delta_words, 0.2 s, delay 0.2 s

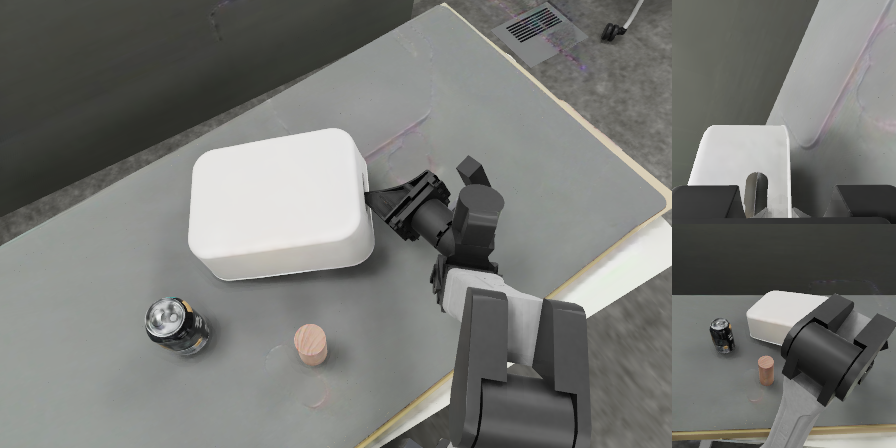R 51 681 358, -57 26 78, 45 89 3, 18. Camera 759, 0 91 42, 100 1 0

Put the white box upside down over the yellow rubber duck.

R right 4 down 32 near 15 tipnear 2 ccw 1 tipleft 2 close 18
